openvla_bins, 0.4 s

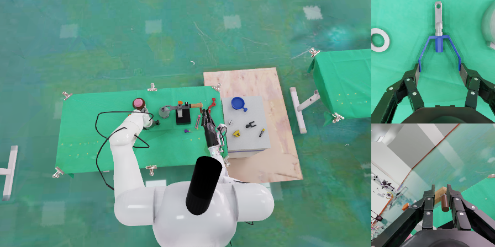R 124 -76 1256, -17 -93 33, 72 12 69, 21. L -236 22 1462, 1 14 99, 92 -38 5, 71. Camera 1415, 0 -30 -95

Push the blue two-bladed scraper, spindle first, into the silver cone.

113 170 121 129 118 112 56 133 127 116 134 159 107 79
